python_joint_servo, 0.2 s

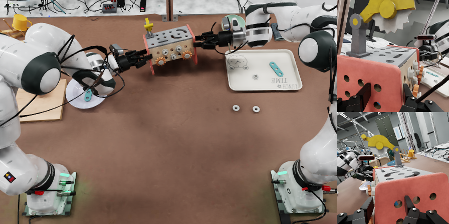R joints 2 46 14 -94 89 110 -122, 634 -120 163, 1 99 -11, 95 -5 -31, 56. L joints -41 30 15 -126 -145 114 140, 579 114 143, 51 -85 -13, -79 -53 32, 55. Camera -188 -2 1049, 44 2 -90, -1 -100 -2
right.servo_j([0.034, 0.806, 0.244, -1.648, 1.558, 1.926, -2.125])
right.gripper.move(0.056)
left.servo_j([-0.714, 0.532, 0.267, -2.194, -2.526, 1.991, 2.442])
left.gripper.move(0.055)

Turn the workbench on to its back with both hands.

right.servo_j([0.058, 0.743, 0.268, -1.687, 1.553, 1.950, -1.907])
left.servo_j([-0.721, 0.499, 0.250, -2.110, -2.395, 2.044, 2.166])
